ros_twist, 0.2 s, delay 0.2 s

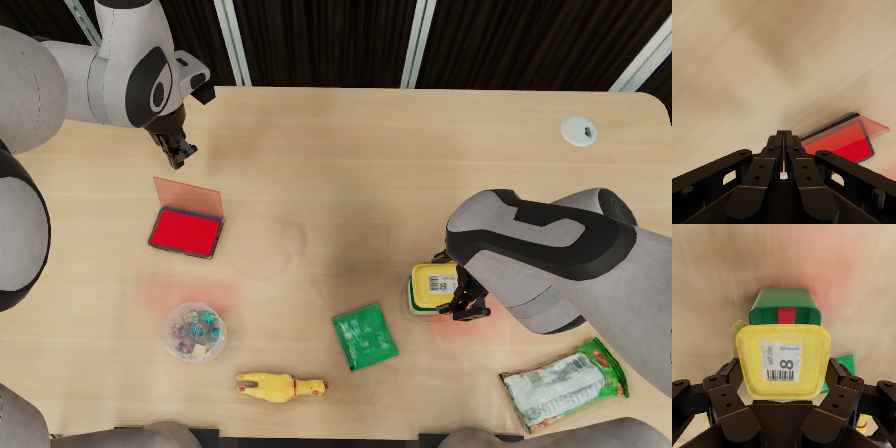R 292 -199 91, -1 42 -91, -100 -3 0, 72. L 515 271 98, -16 7 -98, -64 -77 5, 1. Camera 73 -24 900, 37 0 -93, 2 -100 0

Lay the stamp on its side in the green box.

right_twist: {linear: {x: -0.022, y: -0.019, z: -0.087}, angular: {x: 0.22, y: -0.16, z: -0.04}}
right_gripper: {position: 0.050}
left_twist: {linear: {x: 0.000, y: 0.000, z: 0.000}, angular: {x: 0.00, y: 0.00, z: 0.00}}
left_gripper: {position: 0.000}
